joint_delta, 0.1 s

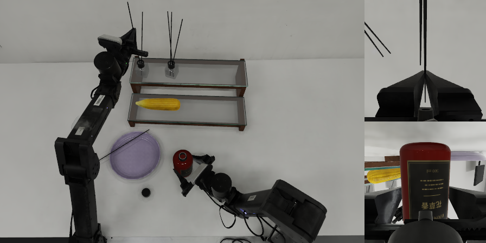R joints 51 98 21 67 2 -1, 265 7 66, 64 74 -19, -76 65 0, 69. L joints -8 129 111 30 12 -6, 659 169 320, 92 -34 20, 36 93 -6, 2. Camera -10 -7 906, 47 1 -88, -1 -100 -2

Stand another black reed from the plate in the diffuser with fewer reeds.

R500500500500500500459 L499498453547499505498
